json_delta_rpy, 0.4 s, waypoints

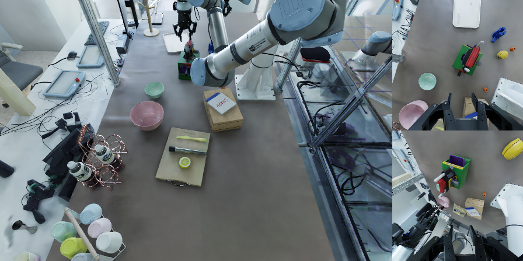R 285 -200 397, 28 75 -60, -90 0 -43, 44. L 480 -45 341, -1 1 -100, -95 -32 0, 55. Camera 397 1114 1000, 1 -59 -81, -100 -2 1

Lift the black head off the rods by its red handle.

{"right": {"position": {"x": -45.9, "y": -15.2, "z": 64.8}, "rotation": {"roll": 22.0, "pitch": 21.7, "yaw": -5.9}, "grip": 0.51}, "left": {"position": {"x": -9.8, "y": -115.8, "z": 6.0}, "rotation": {"roll": -0.4, "pitch": -0.4, "yaw": -24.6}}}
